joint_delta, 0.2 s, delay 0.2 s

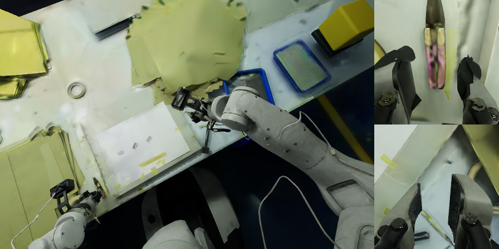R joints -69 -32 59 -106 -37 -14 52, 423 -234 138, 41 40 -82, 70 -71 0, 25. L joints 96 -44 -56 -119 43 53 -47, 267 263 41, 34 7 -94, 21 -98 1, 36. Camera 275 -160 713, 17 -7 -98, -38 -93 0

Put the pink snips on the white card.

R500500500500500500500499 L531429465559559443493499
